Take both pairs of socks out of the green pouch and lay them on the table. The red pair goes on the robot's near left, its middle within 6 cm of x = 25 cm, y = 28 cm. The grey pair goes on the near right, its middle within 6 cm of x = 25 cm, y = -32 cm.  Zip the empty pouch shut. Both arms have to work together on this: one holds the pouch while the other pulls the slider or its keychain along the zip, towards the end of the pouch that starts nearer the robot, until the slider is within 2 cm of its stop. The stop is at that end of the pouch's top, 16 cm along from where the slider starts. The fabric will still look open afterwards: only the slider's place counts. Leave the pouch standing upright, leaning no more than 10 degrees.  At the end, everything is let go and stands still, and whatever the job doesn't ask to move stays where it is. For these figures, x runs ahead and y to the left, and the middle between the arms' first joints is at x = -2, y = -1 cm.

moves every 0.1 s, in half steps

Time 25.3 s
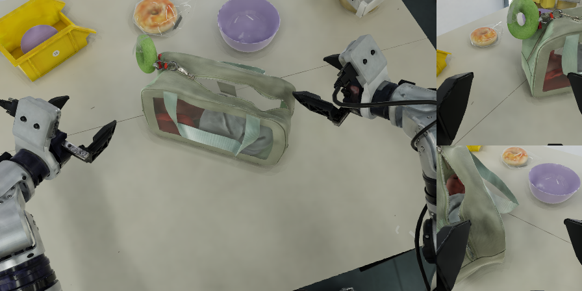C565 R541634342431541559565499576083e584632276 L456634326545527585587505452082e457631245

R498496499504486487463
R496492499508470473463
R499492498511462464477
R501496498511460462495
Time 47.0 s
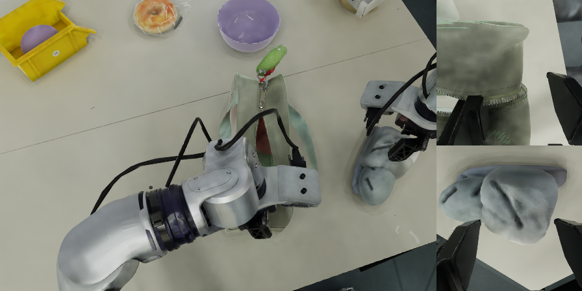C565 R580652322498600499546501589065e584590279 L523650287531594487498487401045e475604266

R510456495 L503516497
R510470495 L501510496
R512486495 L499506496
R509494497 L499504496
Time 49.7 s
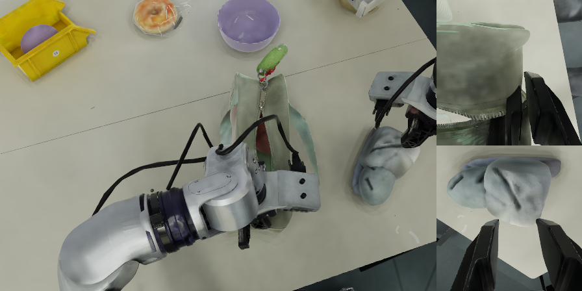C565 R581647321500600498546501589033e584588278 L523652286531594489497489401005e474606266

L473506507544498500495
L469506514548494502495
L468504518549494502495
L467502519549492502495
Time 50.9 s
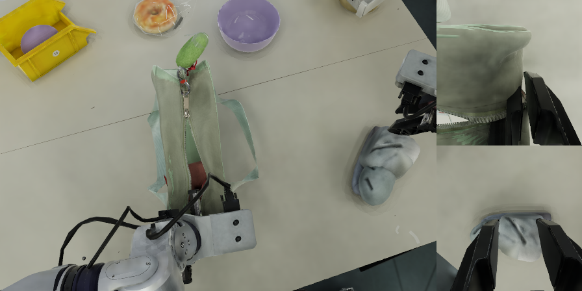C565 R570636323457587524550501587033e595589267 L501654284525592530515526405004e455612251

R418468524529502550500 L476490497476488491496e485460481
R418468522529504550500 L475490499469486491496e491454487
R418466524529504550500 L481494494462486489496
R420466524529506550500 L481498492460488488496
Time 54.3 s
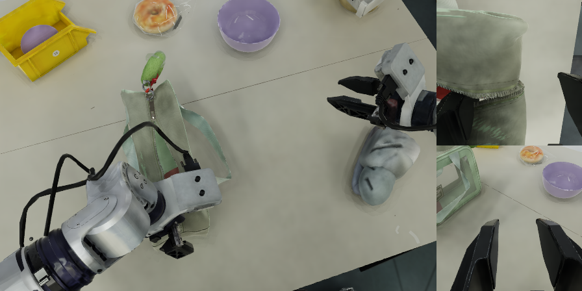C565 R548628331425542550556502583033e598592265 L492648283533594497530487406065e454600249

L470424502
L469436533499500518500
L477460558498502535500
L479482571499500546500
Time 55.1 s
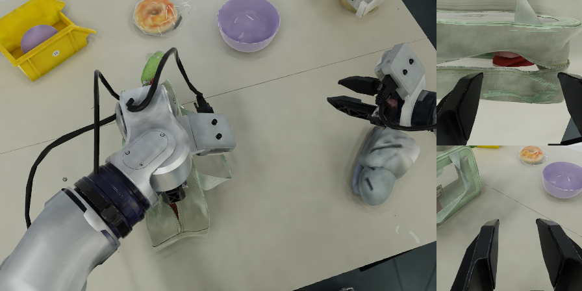C565 R548628331425542550556502583033e598592265 L488635299502600499529498404065e470587258

L488506507496494505500
L489502503
L493500502
L496500501
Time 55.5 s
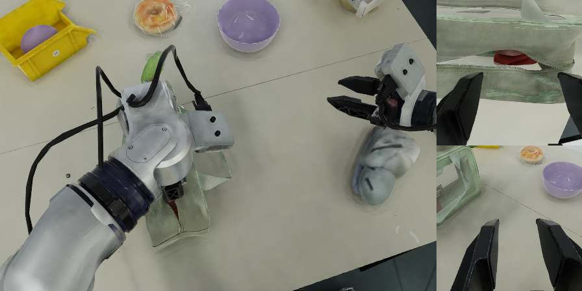C565 R548628331425542550556502583033e598592265 L487636299500600498530498405065e471586259

L496500501
L496500501
hold
hold
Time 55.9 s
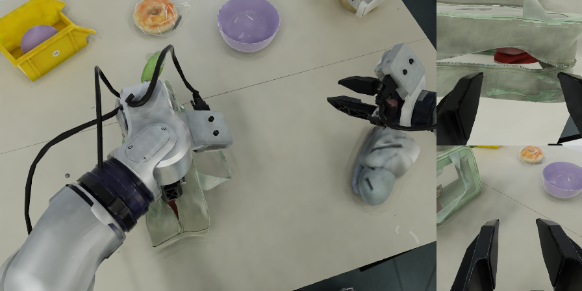C565 R548628331425542550556502583033e598592265 L487636299500600498531498405065e471587259

hold
L506524502500504500500
L512550501502508501500
L513566500501508498500
L511566499
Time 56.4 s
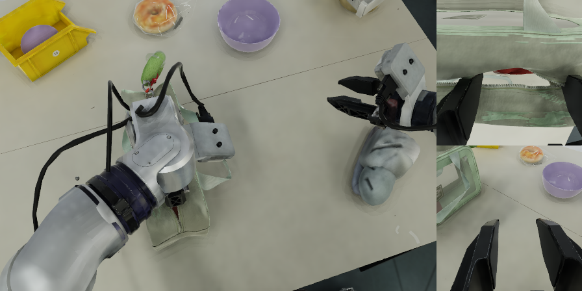C565 R548628331425542550556502583033e598592265 L488644299500600498528498404065e470591260

L506562500
L506562500
L504554499
L504548499
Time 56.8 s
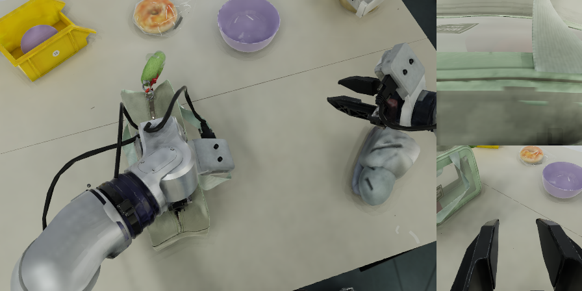C565 R548628331425542550556502583033e598592265 L488655299500600498528498404065e469597262

L504534501
L504524501
L504512501
L504506499
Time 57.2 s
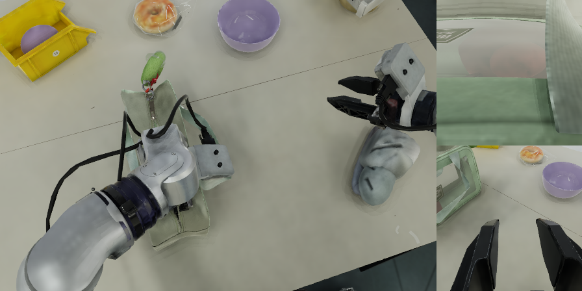C565 R548628331425542550556502583033e598592265 L488659299500600498528498404065e469600262

L504502499
L504502499
L505502497
L503502497
L502502499
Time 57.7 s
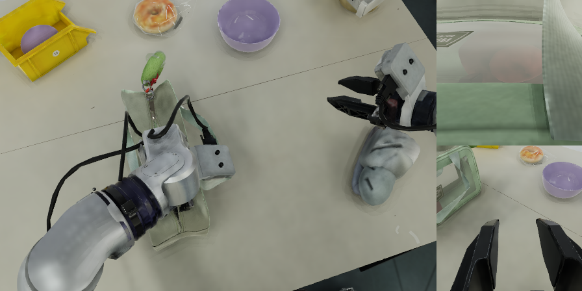C565 R548628331425542550556502583033e598592265 L489659299500600498527498404065e469600263

hold
hold
hold
L500500500500500500460
L500500500500500500460
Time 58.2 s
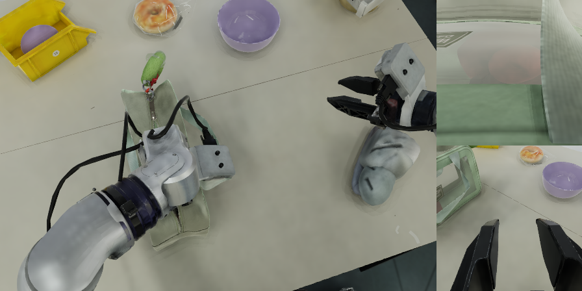C565 R548628331425542550556502583033e598592265 L489659299501600498527498404043e469600263

L500500500500500500460
L500500500500500500465
L500500500500500500467
L500500500500500500468
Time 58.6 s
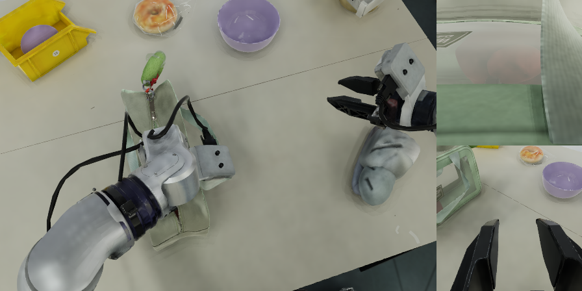C565 R548628331425542550556502583033e598592265 L489659299501600498528498404031e469599263

L500500500500500500469
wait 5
L500470513
L500440527
L497410530
L495402524
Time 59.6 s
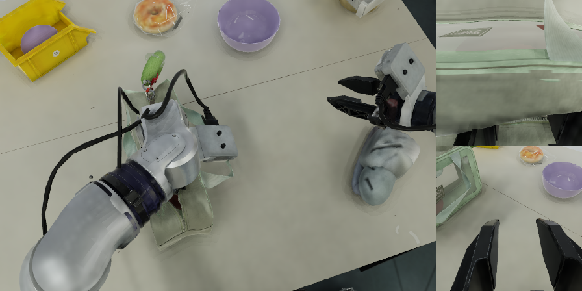C565 R548628331425542550556502583033e598592265 L490650303502600498527498404031e472595263

L492392512
L493388504
L493392496508498507490
L495400490516498509490e511432462
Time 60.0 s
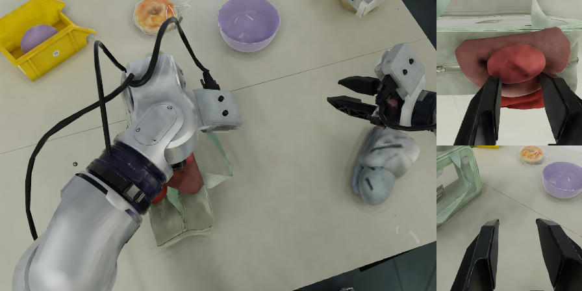C565 R548628331425542550556502583033e598592265 L490630304501600500527500404031e475585260

L495412482524496509490e502432451
L497424476525494505490
L481458473518482497490
L468480474510472488490
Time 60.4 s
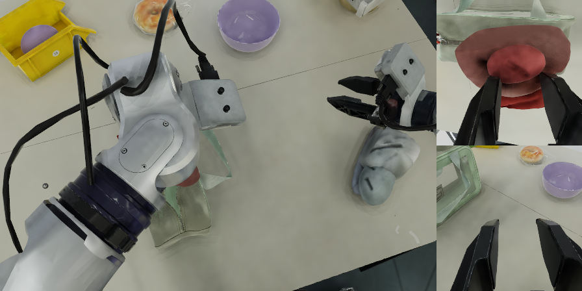C565 R548628331425542550556502583033e598592265 L488615300499599516532516407031e473575250

L454496472504462478490
L448500470505456475490e458498458
L445506469505454470490e457502456
L443512466503452470490
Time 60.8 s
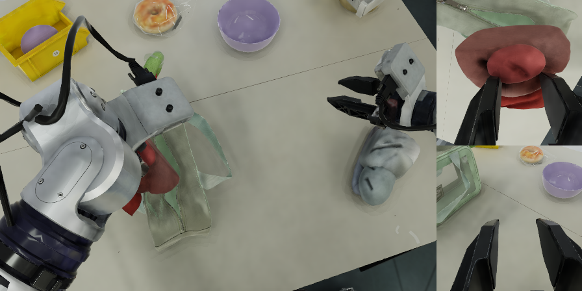C565 R548628331425542550556502583033e598592265 L478614295511597522558512420031e465575243

L443514468503452470490
L445512469503452470490
R462496495501502502500 L441520468499458477490
R424490488503506503500 L437530465494464484490
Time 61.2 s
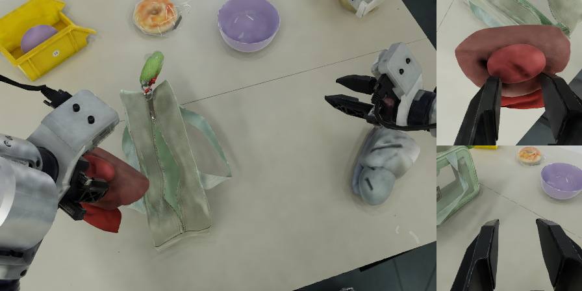C565 R544627331425542552557501582033e597592266 L467616289520594529580501440031e457579235

R395486481505508506500 L430552461486476498490
R393486481504508507500 L423570456479484508490
R395490481502512507500 L417578457476490516490
R396488484501516504500 L413578455476492516490
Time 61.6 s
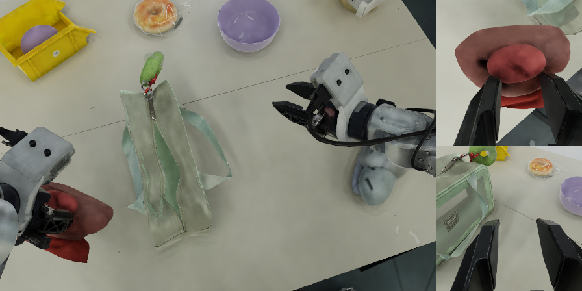C565 R525626328427539556561501579033e591592273 L453627282515597521587497450031e453584231

R398490486499522502500e444504554 L413578455476492516490
R401494489498528501500e444548563 L413578455476492516490
R401496489494534498500 L431582465476494516490
R397480490499536498500 L447588476479496515490
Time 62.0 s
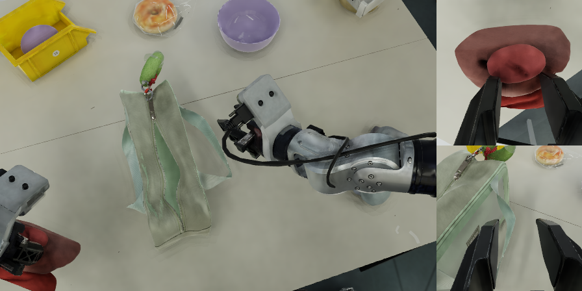C565 R505633323438547563573504569033e578601285 L440642274506600506589497455031e450588230

R402458500502540499500 L469590487484500512490
R414462510503544497500 L485586495487500509490
R430486511498544493500 L495564503494500505490
R441496510497540491500 L500544506
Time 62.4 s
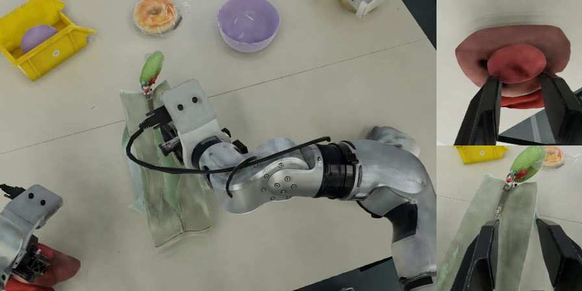C565 R486630321454550573586503552033e554612289 L437656273501600498589498454031e449593235

R461498511498530493500e416510481 L499526504
R476500512500522494500e441514480 L501520502
R493490517505514497500 L501510502
R502486513508508500500 L500506500
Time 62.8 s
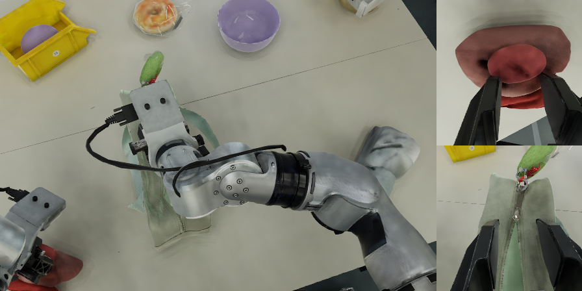C565 R481632321465555576591502541033e542614286 L437659273501600499589499455031e449594235

R503484509508502500500
R499486504508498500500
R499488504506500500500
R501488502508500500500
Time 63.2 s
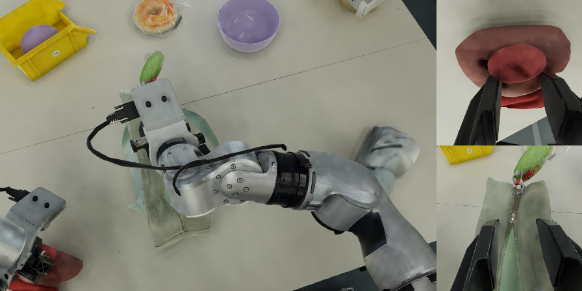C565 R482631322465554577592502540033e542614286 L437659273501600499589499455031e449594235

R501488502506500500500
R498492499
hold
hold
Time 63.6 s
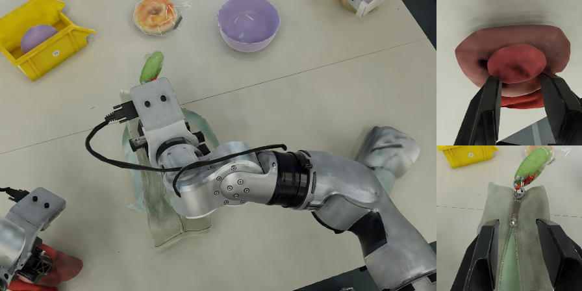C565 R482630322465552577591501541033e542613286 L437660273501600499589499455031e449594235

hold
hold
R493514517492512498500 L500500500498500499536
R486528533485522495500 L500500500500500500536
R486538540485522495500 L500496500500500500528
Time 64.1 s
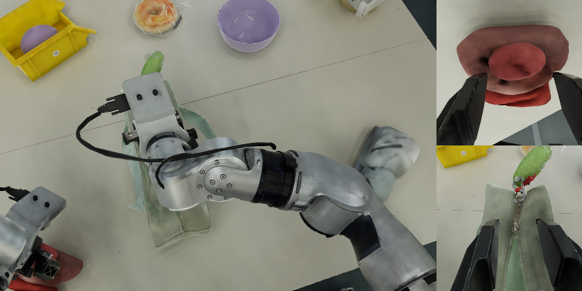C565 R480632325471556577594501534033e538612284 L437660273501600499589499455060e449594235

R494542540489518495500 L501492498500500500509
R496536534495510496500e472512481 L500476500
R496528528e478514483 L500462500
R498520520 L496450499
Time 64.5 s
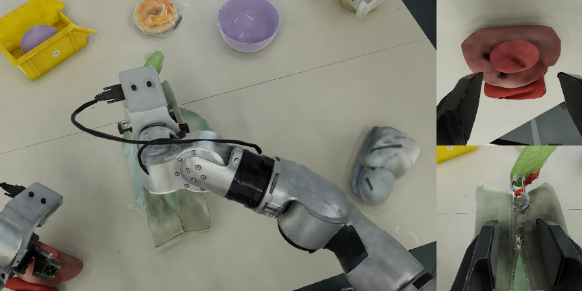C565 R478638330477559577596501528033e532612280 L438655274502600500589498455065e450592235

R502514515 L497446497
R497510503 L497456497
R496506499 L495468496
R493504496 L495484496
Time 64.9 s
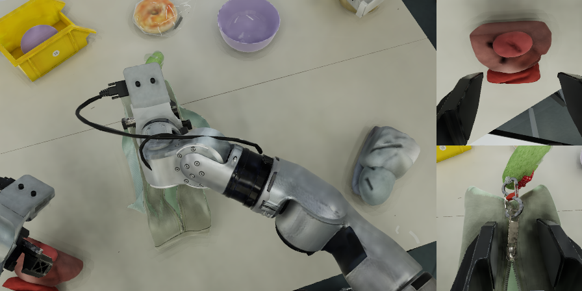C565 R479639332478560577596501527033e531612280 L438648273502600500589498455065e450590233

R493502494 L496492499
R495502494 L496496501
R495500494 L496496501
R495502496 L498496501
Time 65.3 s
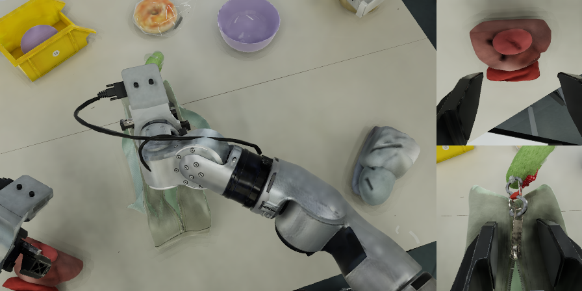C565 R478639331477559577596501528033e531612280 L437648273502600499589498455065e450590233

R499502498 L498496501
L498498501
hold
hold
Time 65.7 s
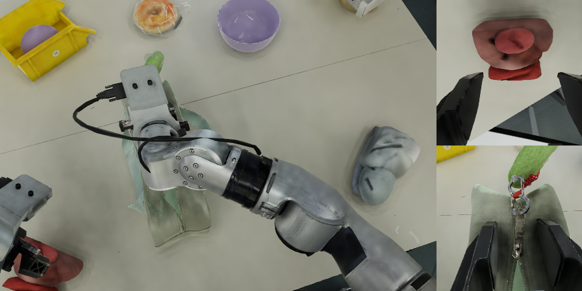C565 R478639331477559577596501529033e531612280 L437647273501600499589499455065e450589233

hold
R502502501500500500467 L500500500500500500464
R500502500500500500467 L500500500500500500464
R500502500499500502482 L500500500500500500478
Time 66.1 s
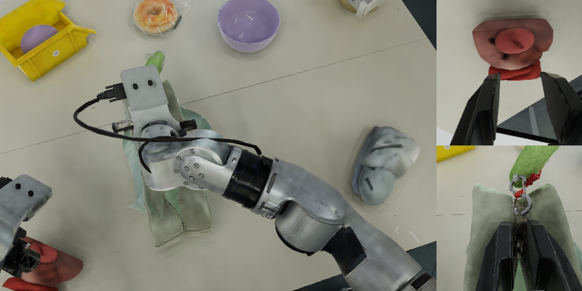C565 R478639331476559577596501529012e531613280 L437647273501600499589499455032e450589233

R500502500499500502488 L500500500500500500495
R500500500500500500488
R500500500500500500488
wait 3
R502500494500482500490
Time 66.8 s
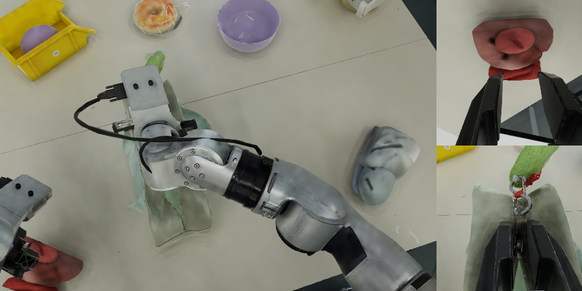C565 R478639331475559577595501530013e533613281 L437647273501600499589499455029e450589233

R501500488500464500490
R498500479500450500490
R490498470498446499490
R487498467498444499490
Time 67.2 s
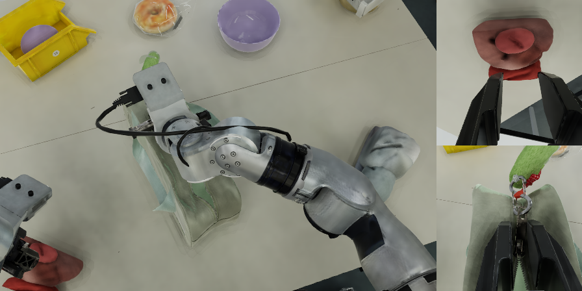C565 R480639330457559569585500553013e542615286 L437647273501600499589499455029e450589233

R489498466498444499490e540506514
R493498469499446502490e538504511
R495496469499446502490
R498496470498446499490 L507470504515510490500
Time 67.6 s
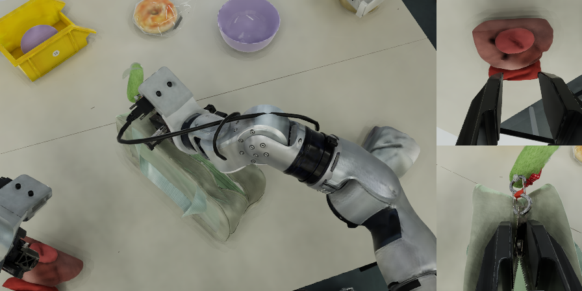C565 R480639326438559551564501577013e549614288 L437647273502600500589499455029e450589232

R498498466500446500490 L517438507530522482500
R502498459500446500490 L538434511537532475500
R502496452499446502490 L559448511531540474500
R505496447500446500490 L579462515527544471500
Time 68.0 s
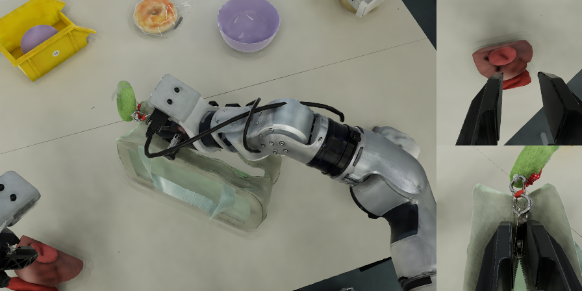C565 R481639320425559529537502593013e556612289 L443636275518596519580497440029e449589222

R508496444500448500490 L589466516527546471500
R509496442500448500490 L599468517526546468500
R511496443499448502490 L599466517529546467500
R510496445499448502490 L599466517529546467500
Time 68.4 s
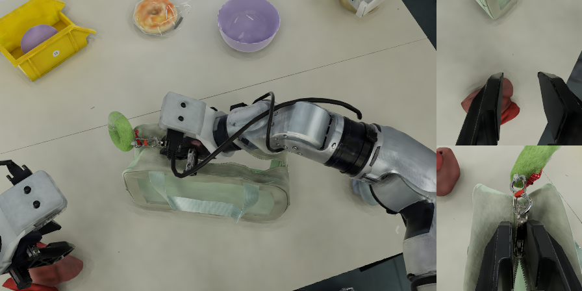C565 R483639311419559504507502600013e561610290 L458630277540587527561496421029e449591219

R512494445499448502490 L600466515529546467500
R510494451499452502490 L603486526521544471500
R511494457499458502490 L604506537516540475500
R507494471499470502490 L601526547508536481500
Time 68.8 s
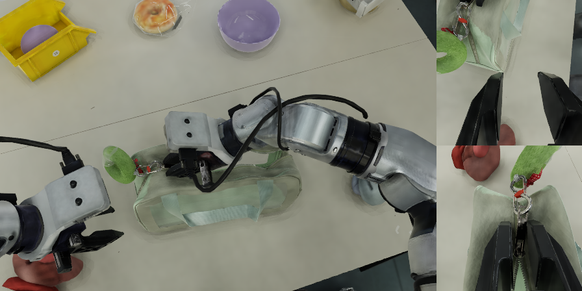C565 R484639302421558482479503598013e562610290 L475630282559578523538498408029e449590223

R506494481501480502490 L595536547507532483500
R504494493502490501490 L568540539506518487500
R501494498 L544536528505506491500
R501494502 L528530519504500493500
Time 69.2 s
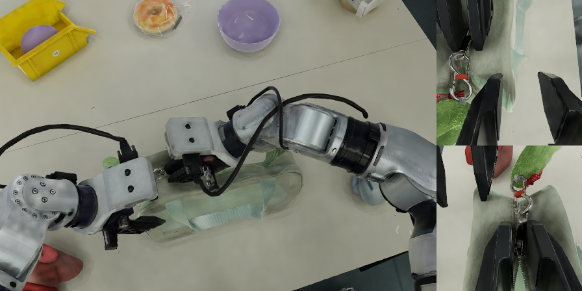C565 R485639300422559476473503596013e562609290 L486638288564575516527498404029e450590233

R499494504 L523530515
R499494504 L518520510
R499494504 L514512508
R499494504 L507506504
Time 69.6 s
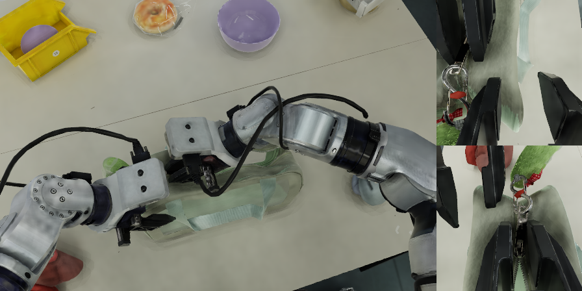C565 R485639300423559476472502596013e562609290 L489642290565574517526500403029e450592236

R499494502 L504504501
R499494502
R498494501
R498494501
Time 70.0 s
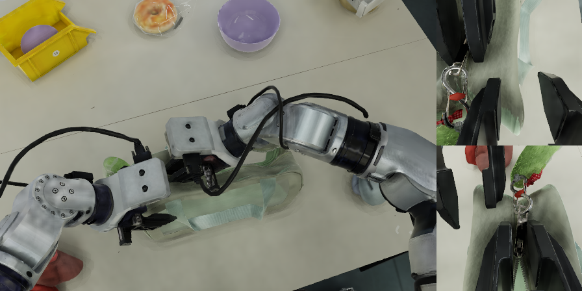C565 R485639300423559476473503596013e562609290 L489642290565574518526500403029e450592236

R498494499 L502502499
R498496499
R498496499
R498496501
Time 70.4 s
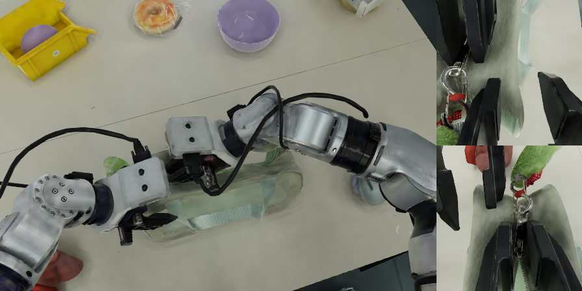C565 R485639300423559477473503596013e562609290 L489642290566573518527500404029e450592236

R498496499
hold
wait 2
L501502498498500501470
L501502498498500499470
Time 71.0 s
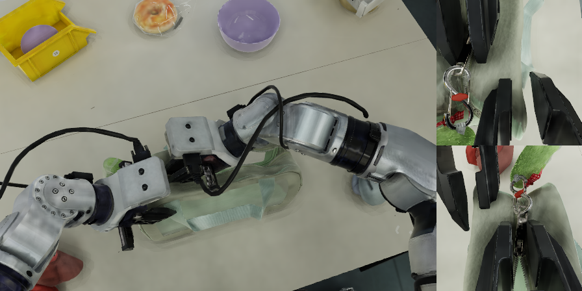C565 R485639300423559476472503596013e562609290 L489642290566573518527499404009e450592237

L499502496498500499485
L500498500
hold
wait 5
R535500510
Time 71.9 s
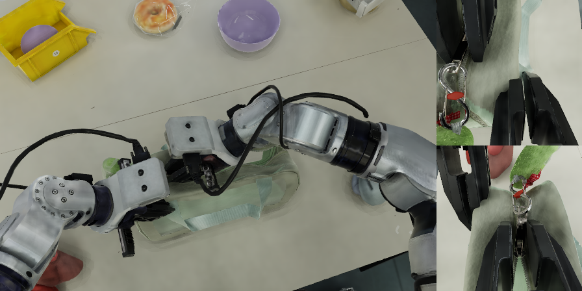C565 R485639300423559476472503596013e562609290 L489642290566573518528498404002e450592236

R567500520
R589500522
R589502522
R589502522
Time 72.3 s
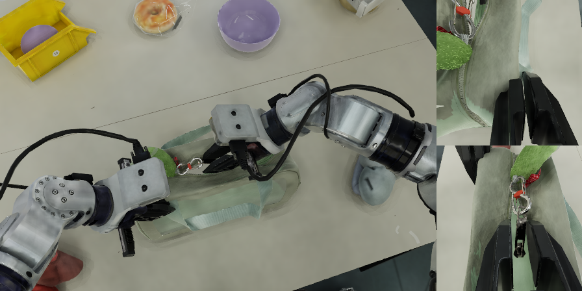C565 R501638305422558477473503596013e574608287 L489642290566573518528499404002e450592236

R589502522
R587502522
R582502520
R564502515
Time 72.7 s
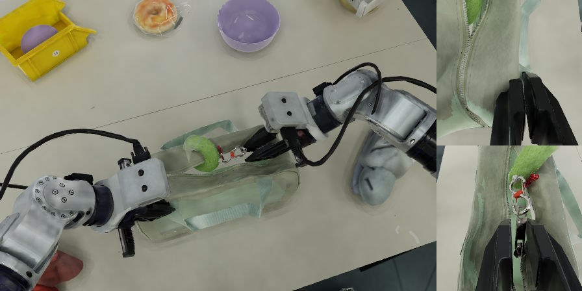C565 R516638309422558477473502596013e583608284 L489642290566573518528498404002e450592236

R549504510
R534504506
R524504503
R515506500
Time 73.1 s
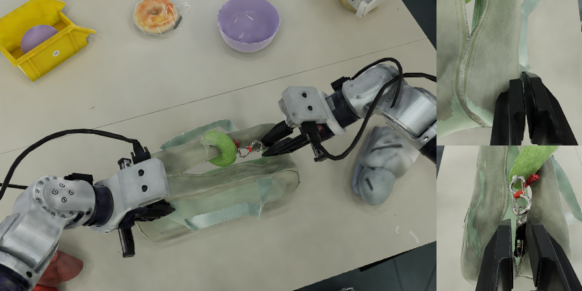C565 R521638311422558477472501596013e585608283 L489642290566573518528498404002e450592236

R509506498
R507506498
R507506498
R507506498
R507506498
R505506497
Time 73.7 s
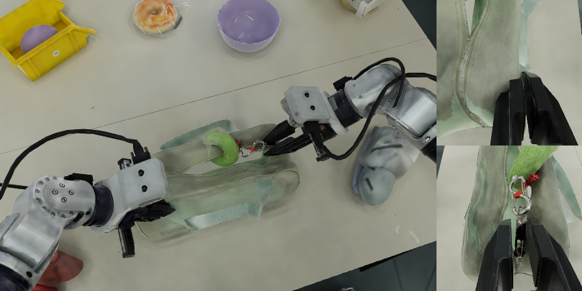C565 R521638311422558477472501596013e585608282 L489642290566573517528498404001e450592236

R502506499
R502504499
R502504499
R501504498
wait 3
R501502498498500499530 L500498500502502501532
R500502500498500499530 L500498500500502500532
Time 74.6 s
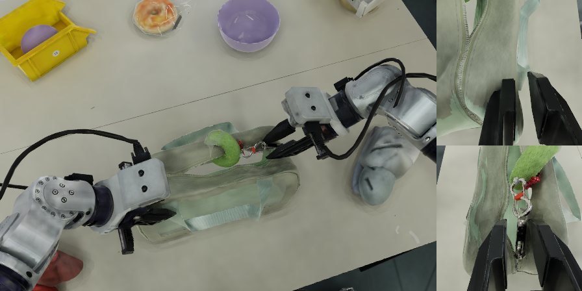C565 R522638311422558476473502596028e585608282 L489642290566573517527498404019e450592236

R498500499499500502521 L499500502500500500521
hold
hold
hold
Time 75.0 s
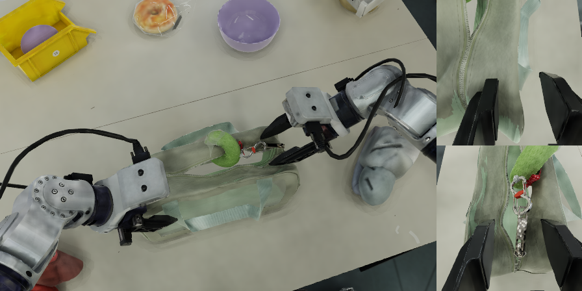C565 R522639311422558476473502596040e585608282 L489642290566573517527498404032e450592236

hold
R498496499 L500494500
R500494500 L500490500
R510474503 L492456498
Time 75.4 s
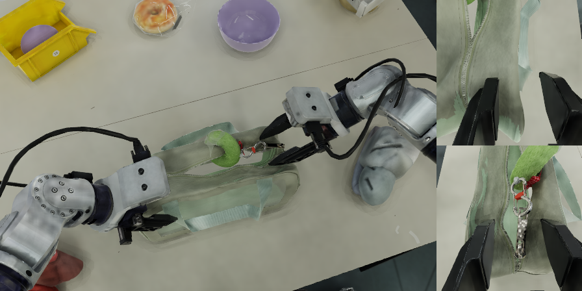C565 R522638311422558476472502596040e586608282 L489641290566574517527498404032e450591236

R519452508 L485424495500496500500
R538434513500506500500 L452418486501484496500
R553430520500514500500 L428432475498474493500
R557438519500518500500 L421448472498472493500
